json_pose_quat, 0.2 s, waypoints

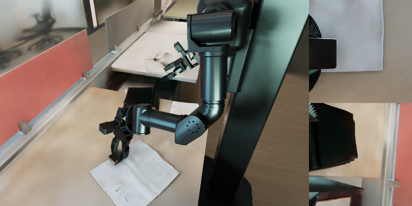R 271 -230 215, 80 13 -58, 17 -99 2, 105. L 349 291 37, 17 29 -94, 86 -50 0, 50. Camera -15 894 849, 23 -77 -59, -96 -29 0
{"right": {"position": [0.271, -0.230, 0.215], "rotation": [0.031, -0.886, -0.078, -0.456], "gripper": 0.105}, "left": {"position": [0.349, 0.291, 0.037], "rotation": [0.084, -0.854, -0.491, -0.150], "gripper": 0.050}}

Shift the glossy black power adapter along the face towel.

{"left": {"position": [0.350, 0.290, 0.030], "rotation": [0.083, -0.854, -0.492, -0.149], "gripper": 0.009}}
